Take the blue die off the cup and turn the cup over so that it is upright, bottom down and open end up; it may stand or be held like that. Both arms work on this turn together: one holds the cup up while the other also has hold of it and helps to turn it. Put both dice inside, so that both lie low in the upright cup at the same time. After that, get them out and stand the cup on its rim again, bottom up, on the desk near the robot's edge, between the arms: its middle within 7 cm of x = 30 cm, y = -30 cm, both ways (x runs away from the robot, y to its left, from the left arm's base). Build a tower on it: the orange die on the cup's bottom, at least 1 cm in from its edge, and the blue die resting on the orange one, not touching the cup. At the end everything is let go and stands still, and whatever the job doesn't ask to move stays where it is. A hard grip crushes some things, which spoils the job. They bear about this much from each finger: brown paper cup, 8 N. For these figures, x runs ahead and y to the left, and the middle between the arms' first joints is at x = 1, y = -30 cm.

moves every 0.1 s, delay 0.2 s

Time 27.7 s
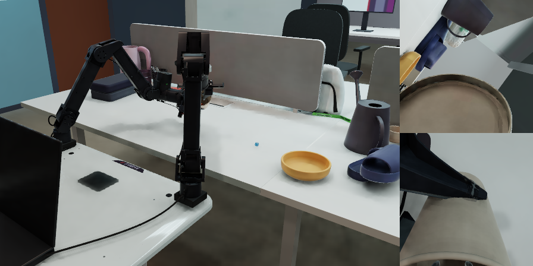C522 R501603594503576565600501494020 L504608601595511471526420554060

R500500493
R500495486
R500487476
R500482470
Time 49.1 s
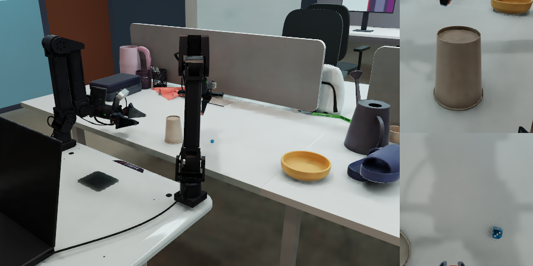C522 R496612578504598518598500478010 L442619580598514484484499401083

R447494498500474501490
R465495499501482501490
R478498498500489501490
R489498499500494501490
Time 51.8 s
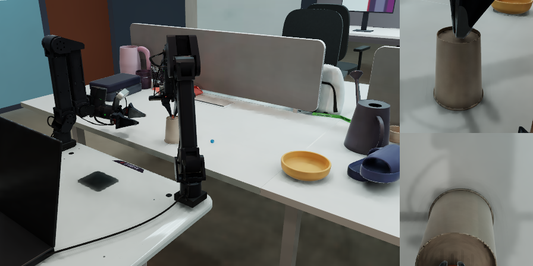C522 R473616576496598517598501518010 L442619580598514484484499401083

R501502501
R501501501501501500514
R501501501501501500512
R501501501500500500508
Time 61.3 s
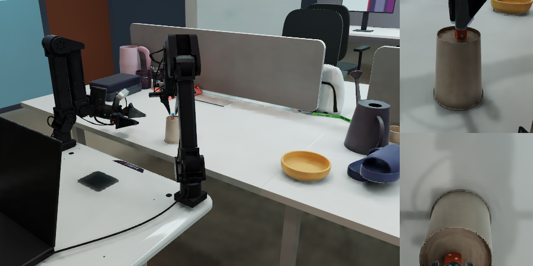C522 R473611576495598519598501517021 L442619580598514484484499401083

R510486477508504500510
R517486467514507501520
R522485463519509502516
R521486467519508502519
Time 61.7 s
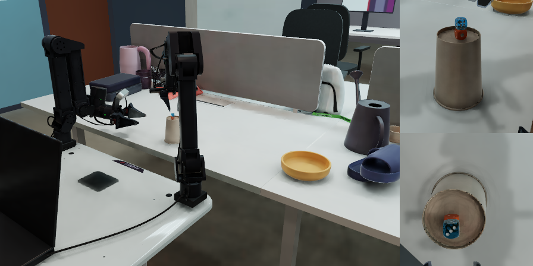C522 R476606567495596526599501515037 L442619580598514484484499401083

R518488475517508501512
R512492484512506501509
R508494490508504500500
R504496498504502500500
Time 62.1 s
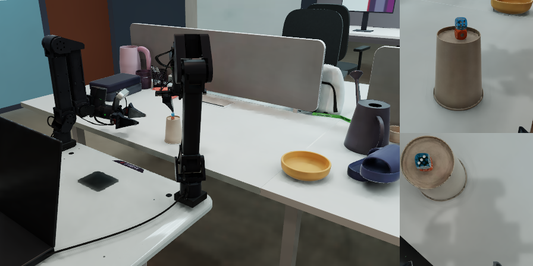C522 R483602554496589545600501506057 L442619580598514484484499401083

R503497501
R502498502
R501498502
R501498502
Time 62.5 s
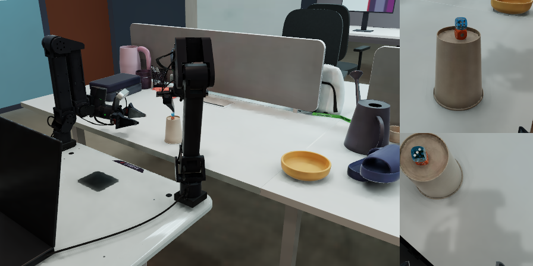C522 R484602553496588547600501506059 L442619580598514484484499401083

R501498502
R501498501
hold
hold
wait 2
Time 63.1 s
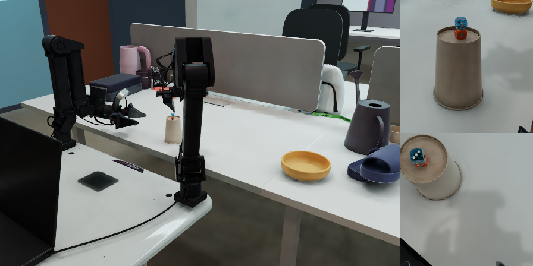C522 R484602553497588548600501505059 L442619580598514484484499401083

hold
hold
hold
hold
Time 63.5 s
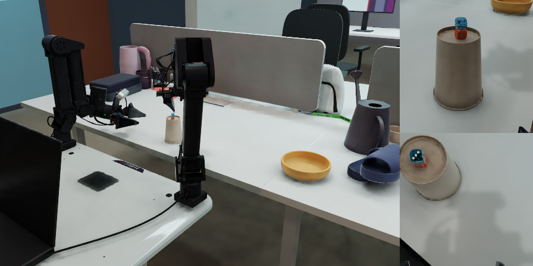C522 R484601553497588548600501505059 L442619580598514484484499401083

hold
hold
hold
hold
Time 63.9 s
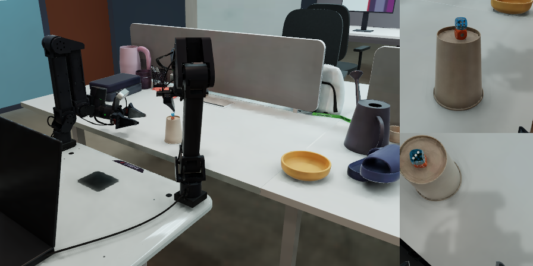C522 R484601553497588548600501505059 L442619580598514484484499401083

hold
hold
hold
hold
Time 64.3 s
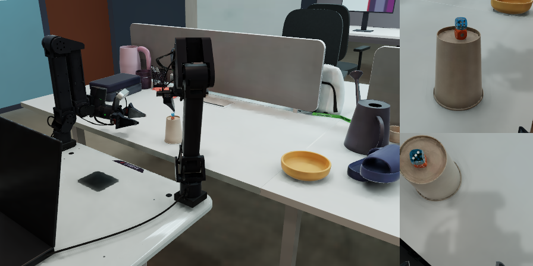C522 R484601553497588548600501505059 L442619580598514484484499401083

done
